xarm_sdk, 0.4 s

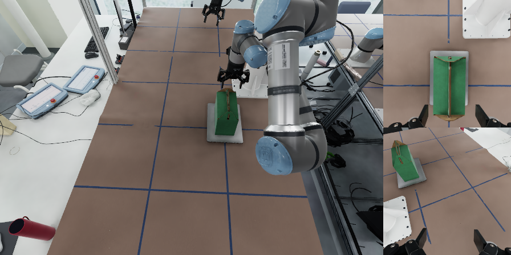R 301 -229 330, 23 48 -85, 90 -45 -1, 88. L 206 347 305, 1 0 -100, -100 2 -1, 88. Camera 378 1109 1013, 2 -58 -82, -100 -4 -1
right.set_servo_cartesian([301.5, -229.2, 330.4, -179.6, -32.1, 63.3])
right.set_gripper_position(850)
left.set_servo_cartesian([206.3, 346.8, 304.5, -179.6, -0.1, -91.4])
left.set_gripper_position(850)

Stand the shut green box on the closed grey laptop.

right.set_servo_cartesian([301.4, -229.1, 330.2, -179.6, -32.1, 63.3])
left.set_servo_cartesian([205.7, 347.5, 310.8, -179.7, 0.0, -91.4])
